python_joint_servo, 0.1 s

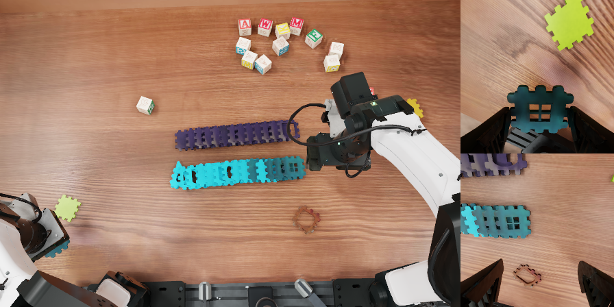R joints 14 94 59 -53 -11 12, 270 -152 84, -1 19 -98, 3 -98 -19, 75. L joints 53 75 43 -56 -1 19, 116 417 89, 2 5 -100, 57 -82 -3, 52. Camera 34 33 887, 31 2 -95, -2 -100 -3
right.servo_j([0.244, 1.646, 1.037, -0.917, -0.195, 0.213])
right.gripper.move(0.075)
left.servo_j([0.930, 1.306, 0.759, -0.976, -0.020, 0.336])
left.gripper.move(0.052)

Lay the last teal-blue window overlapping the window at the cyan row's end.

right.servo_j([0.136, 1.586, 1.024, -0.960, -0.135, 0.081])
right.gripper.move(0.076)
left.servo_j([0.730, 1.188, 0.707, -1.026, -0.050, 0.144])
left.gripper.move(0.048)
